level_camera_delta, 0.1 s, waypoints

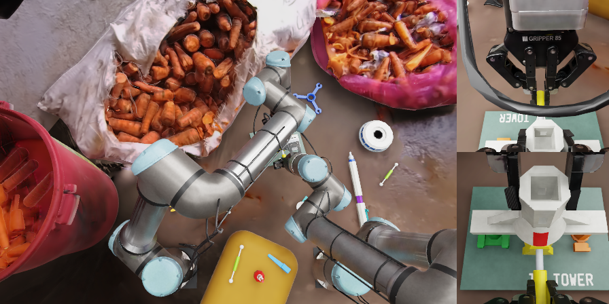R 221 1200 262, -8 95 29, 97 1 24, 14. L 202 1141 339, 15 81 -56, -97 2 -24, 35. Camera 1265, 0 97 24, 100 0 0

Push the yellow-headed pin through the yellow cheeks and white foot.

R500500498501500500487 L499502500501500501465
